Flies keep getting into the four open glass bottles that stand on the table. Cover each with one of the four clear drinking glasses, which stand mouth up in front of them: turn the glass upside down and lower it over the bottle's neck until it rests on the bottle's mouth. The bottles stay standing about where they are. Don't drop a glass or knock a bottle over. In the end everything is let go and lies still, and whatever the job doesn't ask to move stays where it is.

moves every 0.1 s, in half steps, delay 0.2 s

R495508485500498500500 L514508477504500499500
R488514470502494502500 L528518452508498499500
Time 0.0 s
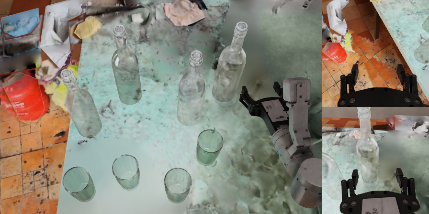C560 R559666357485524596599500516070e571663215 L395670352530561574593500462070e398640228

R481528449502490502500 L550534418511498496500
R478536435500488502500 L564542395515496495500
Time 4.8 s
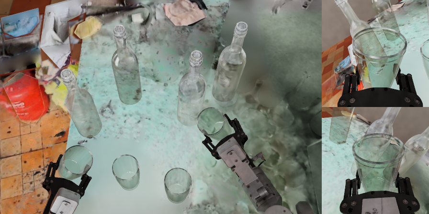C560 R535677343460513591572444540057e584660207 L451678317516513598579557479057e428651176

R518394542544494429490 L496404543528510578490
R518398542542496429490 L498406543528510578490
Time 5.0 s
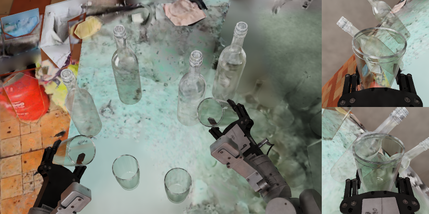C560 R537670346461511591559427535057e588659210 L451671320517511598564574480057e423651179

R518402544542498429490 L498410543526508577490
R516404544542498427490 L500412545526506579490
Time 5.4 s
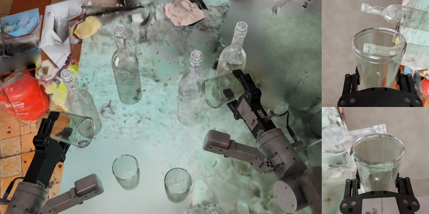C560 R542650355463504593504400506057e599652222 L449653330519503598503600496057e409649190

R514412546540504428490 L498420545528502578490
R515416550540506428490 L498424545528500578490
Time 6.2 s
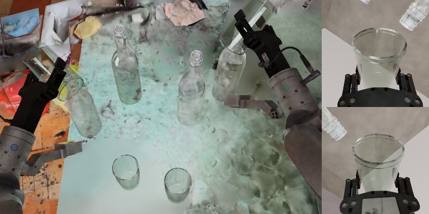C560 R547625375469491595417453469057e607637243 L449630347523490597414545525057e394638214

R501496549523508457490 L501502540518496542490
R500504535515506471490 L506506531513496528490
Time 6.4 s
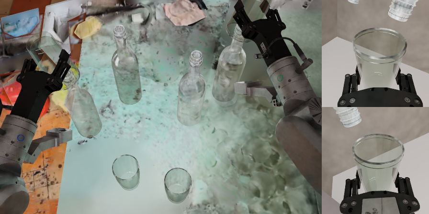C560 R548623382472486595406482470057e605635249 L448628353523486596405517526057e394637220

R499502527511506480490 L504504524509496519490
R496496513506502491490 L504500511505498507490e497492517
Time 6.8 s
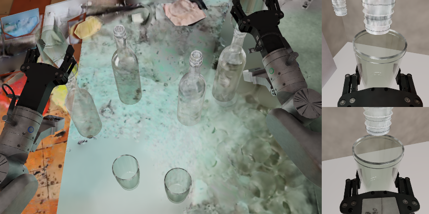C560 R548625388473484595404500473057e602633254 L449630358524483596403501524057e395638225

R498492500 L498494500
R498492500 L498494500
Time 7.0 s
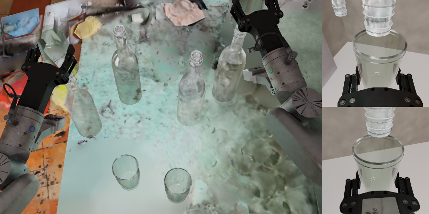C560 R548625388473484595404501473057e602633254 L450630358524483596403500524057e394637225

R498492498 L498494500
R498494498 L498494500
R498496498 L498496500
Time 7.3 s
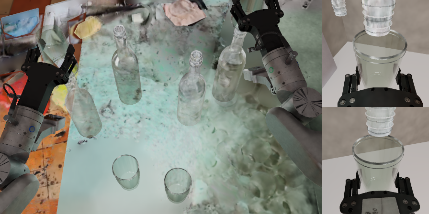C560 R548624388473484595404501473057e602633254 L449630358524483596403500524057e394637225

hold
hold
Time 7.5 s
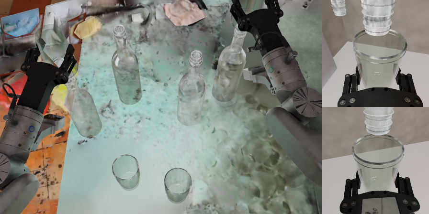C560 R548624388473483595404500473057e602633254 L449630358524483596403500524057e394637225

R499520504 L504514497
R499542508 L505530495
R499576504 L506568497
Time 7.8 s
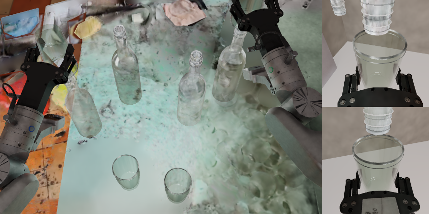C560 R548624388473483595404500472057e601634254 L449630358524482596403500524057e394637225

R498592500 L506592499e511510506
R498600500 L504602499e510508510
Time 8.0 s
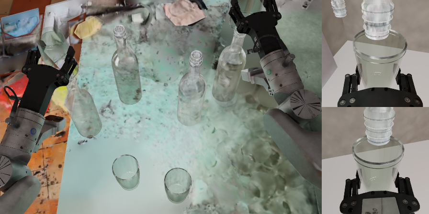C560 R548628389473482595404500472057e600635254 L449633357524481595403500524057e395638225

R500596500 L504594499
R500578500e483506507 L504574501
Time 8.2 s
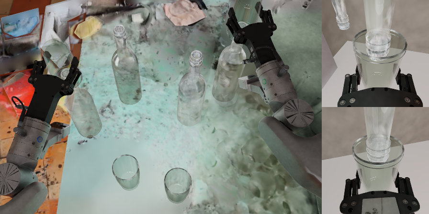C560 R548637389473482595404500472057e598637254 L449642357523482595403500524057e396639225

R500562500e488500510 L506560499
R498540500 L504544499e502498514
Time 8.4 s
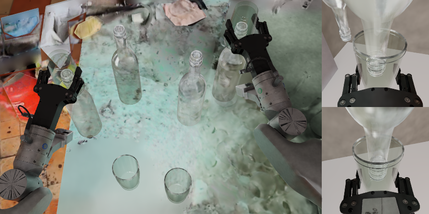C560 R548647389473482595404500472057e595639255 L449651357524482596403500524057e398641226

R498528500 L506534499e497492517
R498516500 L504518499
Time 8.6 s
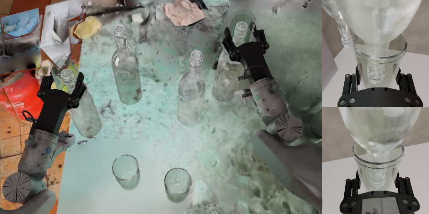C560 R548651389473483595404500473057e594639255 L449655357523482596403500524057e399642227

R500510500 L500508500
R500504498
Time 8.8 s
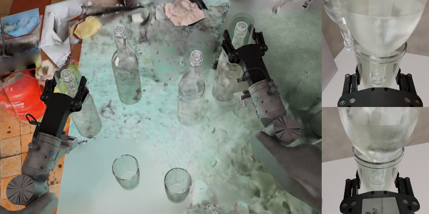C560 R548652389473483595404500473057e593639256 L450657357524482596403500524057e399641229

R500504498
R500504498
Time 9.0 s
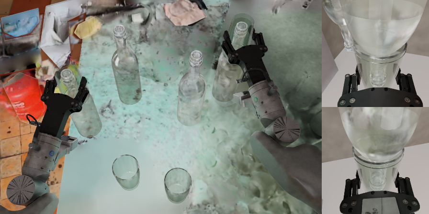C560 R548653389473483595404500472057e593639256 L450658357524483596403500524057e399641229

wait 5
R500500500500500500514 L500500500500500500514
R500500500500500500513 L500500500500500500514
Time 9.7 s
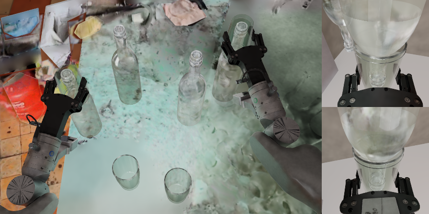C560 R548653389473483595404500472057e593639256 L450658357524483596403500524057e399641229

R500500500500500500512 L500500500500500500513
hold
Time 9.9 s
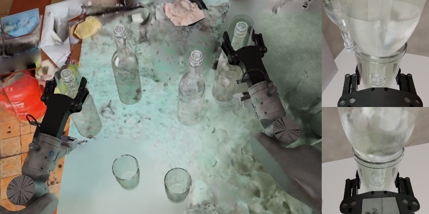C560 R548653389473483595404500472061e593639256 L450658357524483596403500524062e399641229

hold
hold
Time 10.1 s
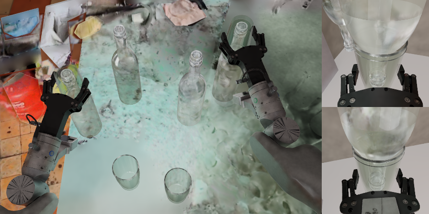C560 R548653389473483595404500472068e593639256 L450657357524482596403500524069e399641229

hold
R504500487 L498502486
R508500474 L493502473
R515506450 L490502453
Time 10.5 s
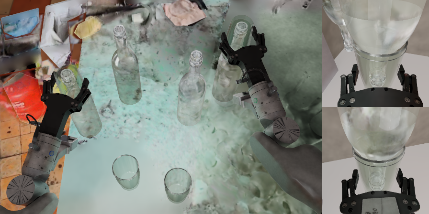C560 R548653388473483595404500472069e593639255 L450658357524483596403500524069e399641228

R519506434 L487500439e462466470
R513520402488492524500 L493512428489508475500e461464464
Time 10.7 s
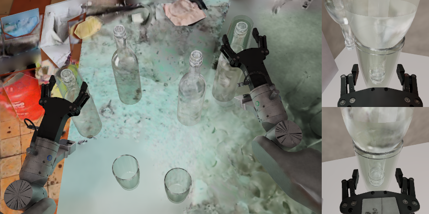C560 R549652385473482595404500472069e596639253 L449658354524483596403500524069e397639226

R505530379478486549500 L504526422479514453500
R493544373467482567500e557494410 L516538422472516434500
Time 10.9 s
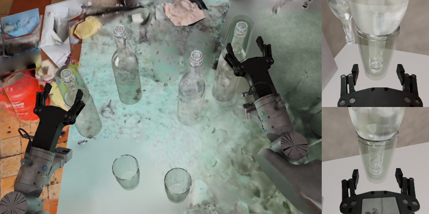C560 R551653375472483595405492471069e603640245 L447658346524483596404508526069e393636222

R484550379463480576500e544492417 L521544427465518421500
R478548386461480578500 L522542433465516419500
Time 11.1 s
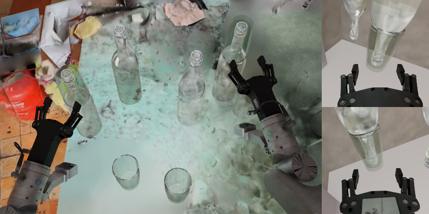C560 R550658362470487595412466467069e609639236 L448662338526487596410534529069e390634218

R479550392457482579500 L521540437465514419500
R478550398457484579500 L524540441463512417500
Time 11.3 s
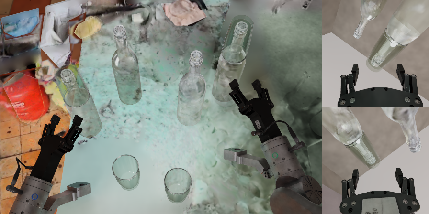C560 R549661353467490594424444467069e612639230 L450665333528490596422556528069e390633215

R476550401455486579500 L524540443461510418500
R475552405453490578500 L525540447461508420500
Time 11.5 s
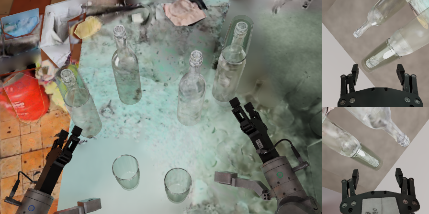C560 R546666343463494593446420474069e614639223 L452669327530494595445581522069e389633211

R475550407453492578500 L525540449461506420500
R474550409451492578500 L528540452461504418500
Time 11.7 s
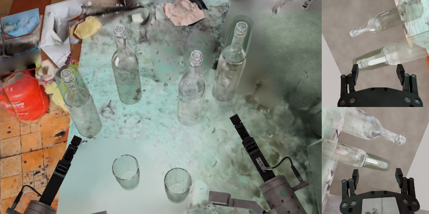C560 R543672331460499591481402491069e615638215 L455675320533500594480598507069e390633206

R472550412451494576500 L528540454459502418500
R471548416450498574500 L529540456457500420500
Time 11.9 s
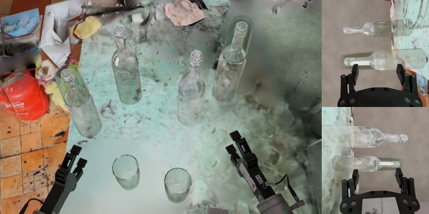C560 R540675324457502590503400504069e615638211 L457678316535503594503600496069e390634204

R467550419448500574500 L531538460457498420500
R459546428447502577500 L536538465457496418500
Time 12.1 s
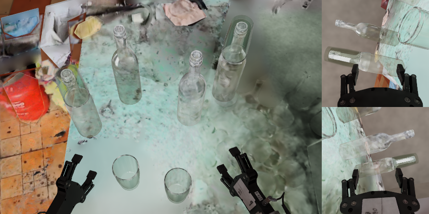C560 R537682313454507588536410526069e615638205 L460683311537508593539589477069e392635200

R454546435446504575500 L539540471457494420500
R450542448452506570500 L539540477461492428500
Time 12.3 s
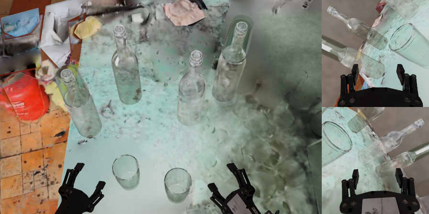C560 R534685308452510587554425538069e614638202 L463686308538510592558574468069e393636198

R449542456455508565500 L538534483464492433500
R456536469463508551500 L532528488470492444500
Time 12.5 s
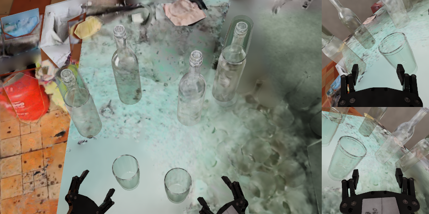C560 R528690301450514586575457550069e611641198 L468691305539514591580542459069e396639196

R461528476471506542500 L525522493476492456500
R471518487479506530500e470520481 L519516494484494468500
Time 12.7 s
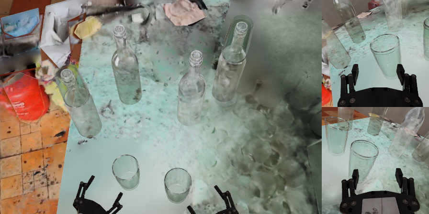C560 R523694297450516585583480553069e608643196 L471694304540516590588519457069e399641194

R480516489485504521500e477514484 L513510496490496479500
R493508495492504512500 L508506497494498489500
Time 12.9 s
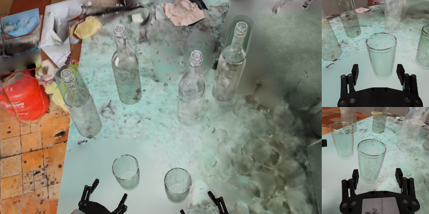C560 R521695296449516585585491552069e606645195 L473696303540517590591508458069e400643194

R500506498 L504502499
hold
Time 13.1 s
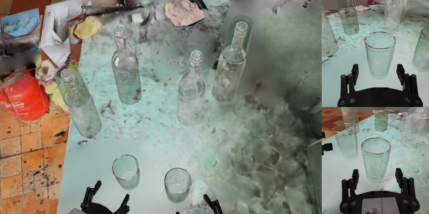C560 R519696295449517585586500551069e604646193 L474697303540517590591501459069e401643193

hold
hold
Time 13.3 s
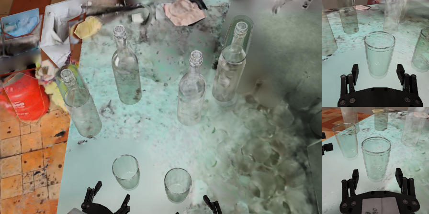C560 R519697295450517585586500551069e603647193 L474697303540517590591500459069e402644193

R491520516 L511518514
R481538532 L517534525
R474542545 L526538540
R469538552 L529536548
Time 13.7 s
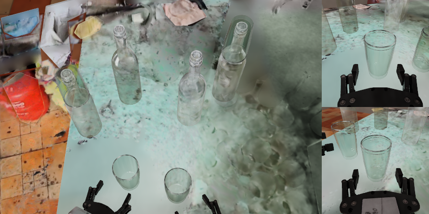C560 R518699297450517585586500551069e601648194 L475699304540517590591500459069e404646194

R470526550 L527526546
R475516543 L522518541
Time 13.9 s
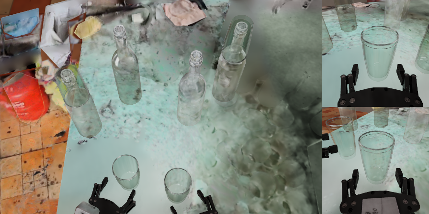C560 R515705303450518585586500551069e596653198 L478704310540517590591500460069e408650198

R481510532 L516510532
R484508525 L515506526
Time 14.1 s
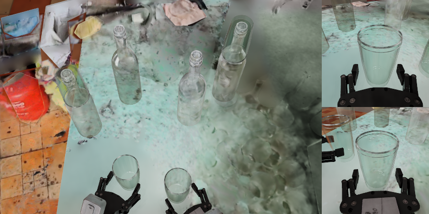C560 R512707307450517585586500551069e593655201 L480706314540517590592500460069e412653201

R490504512500498500460 L508504513500502500460
R495500505500498500460 L505500505500502500460
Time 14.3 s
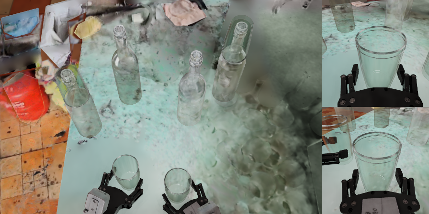C560 R511707310450517585586500551069e591657203 L481707317540517590592500460069e413654202

R498500500500500500460 L502500500500500500460
R500500500500500500460 L502500500500500500460
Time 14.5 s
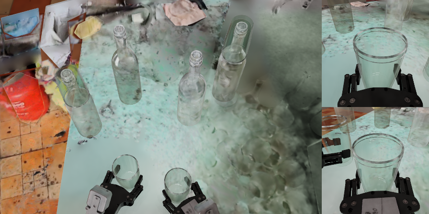C560 R510707310450517585586500551057e590657203 L481707317540517590591500459056e414654203

R500500500500500500460 L502502500500500500460
R500500500500500500460 L502502500500500500460
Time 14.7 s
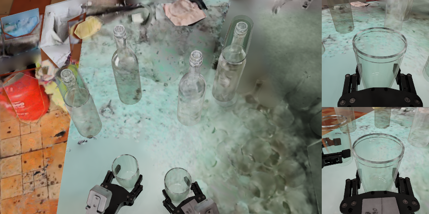C560 R510707310450517585586500551057e590657203 L481707317540517590591500459056e414654203

hold
R500500498
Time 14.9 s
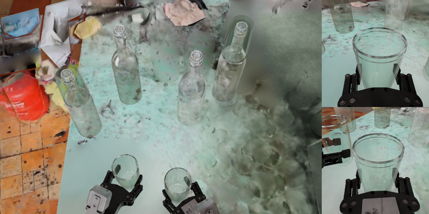C560 R510707310450517585586500551057e591657203 L481707317540517590591500459056e414654203

R500500500
R500500500
R500474500 L500474500
R500448500502500498490 L500446500
R506408513515496483490 L493402518513502518490
R512384524529492466490 L488376537525502536490
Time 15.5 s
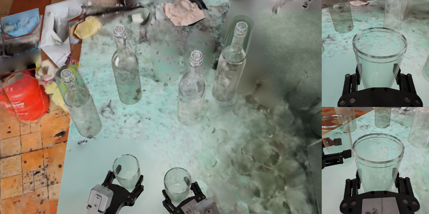C560 R510705310450518584586500551057e592656203 L482705317540519590591500459056e413654203

R521372539542490452490 L486364555534502553490
R523374549550488440490 L485366566540504566490
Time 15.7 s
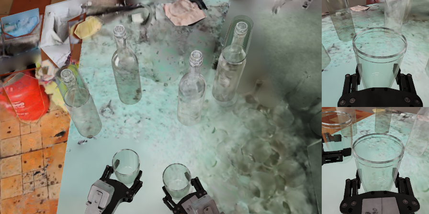C560 R511694312450517585583484553057e597653204 L481693320539518591590516459056e409651203

R526382552553490436490 L486374570543502571490
R523386551555492435490 L488382569541500572490
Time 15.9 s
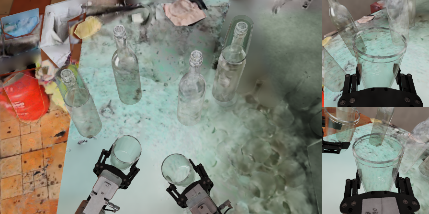C560 R514682316449514585574457552057e602650207 L479681326536515592582543461056e406649207

R521396549553492434490 L490388569539500572490
R521400549553494434490 L490390569537498573490
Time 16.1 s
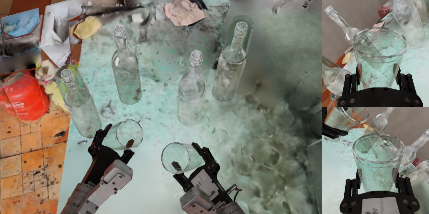C560 R516671321450510586559432543057e607647212 L477670333532511594566568470056e403648213

R519400551553496434490e527470548 L492396567536496575490
R517404550553498434490 L493400564534494575490
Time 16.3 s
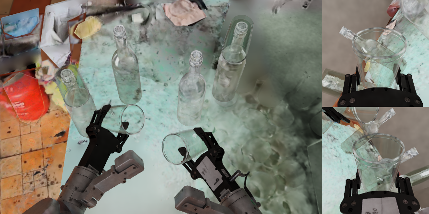C560 R519662326450506586539412529057e610643217 L476661340528507596545587480056e402646220

R516406554553502434490 L495402564532492578490
R512412555551504434490 L495406564530490578490
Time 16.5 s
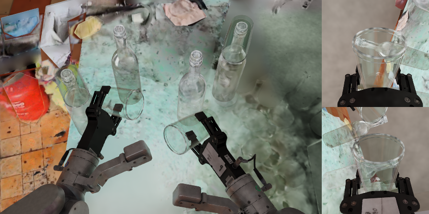C560 R520653331450503586515402512057e613640222 L475652346525504597518598491056e401642228

R508412554549506434490 L497412563528486578490
R506416556549508432490 L499414563528484578490
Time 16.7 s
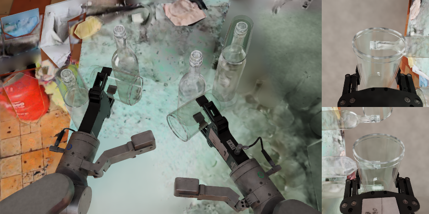C560 R521645336451500587490401494057e614637228 L475644352520501598489599502056e400638237

R504420556547510433490 L507418562524482577490
R504426558547514433490 L507422564520480578490
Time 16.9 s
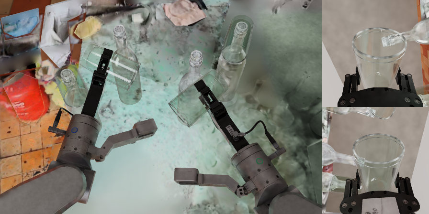C560 R522640340453498588471406482057e615635232 L474638357516498599467594507056e401633244

R500434559545514433490 L510432565518478578490
R495446560543514433490 L510442565516476578490
